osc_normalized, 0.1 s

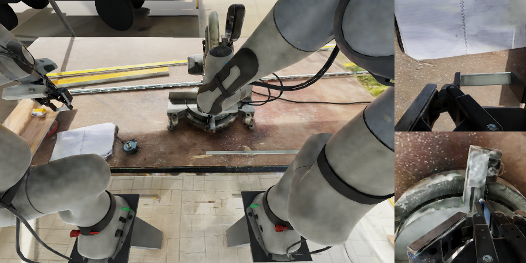R 410 -96 102, 13 3 -99, -12 99 1, 8. L 414 568 164, 1 -1 -100, -10 99 -1, 66. Camera -124 -26 705, 59 -1 -81, -2 -100 -1

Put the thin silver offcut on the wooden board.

[0.000, 0.000, 0.000, 0.000, -0.002, 0.007, 1.00, -0.016, 0.085, -0.003, 0.000, 0.000, 0.000, 0.42]
